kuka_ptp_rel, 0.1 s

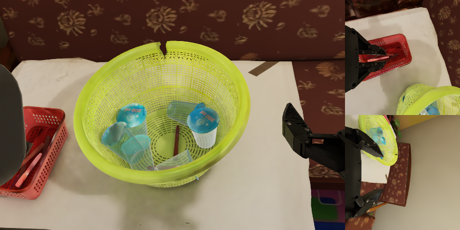R joints 30 -10 -53 -161 -37 58 31, 370 -334 285, 93 25 -28, 26 -96 1, 108. L joints -73 72 -82 -115 111 57 34, 409 265 75, 30 -16 -94, -41 -91 2, 22. Camera 3 -193 698, 61 16 -77, 10 -99 -12

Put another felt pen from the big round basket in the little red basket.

L: PTP_REL {A1 -3.77, A2 -1.04, A3 1.46, A4 -0.89, A5 -8.34, A6 6.89, A7 -11.56}
L: GRIP(23.5)
